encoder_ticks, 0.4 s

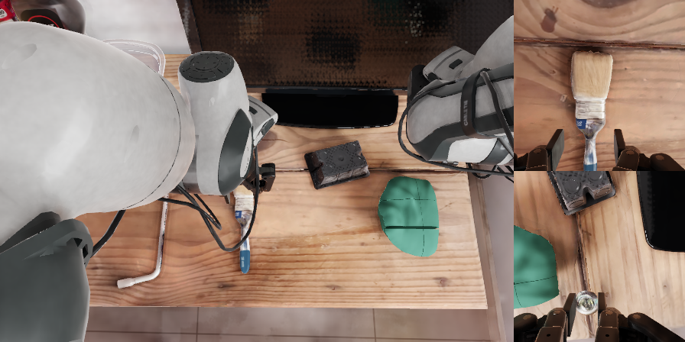R joints -21 23 6 -141 -10 163 -88, 460 -386 115, -1 -1 -100, 99 -13 0, 24. L joints -45 33 7 -129 -35 151 -10, 369 -26 73, -22 -9 -97, 5 -100 9, 51. Camera 153 -60 884, 31 1 -95, 1 -100 0
1813,2315,2119,449,1931,3907,1048,24,1541,2424,2125,577,1655,3766,1940,51

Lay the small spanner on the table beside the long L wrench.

1813,2315,2119,449,1931,3907,1048,0,1501,2374,2210,540,1686,3757,1771,21
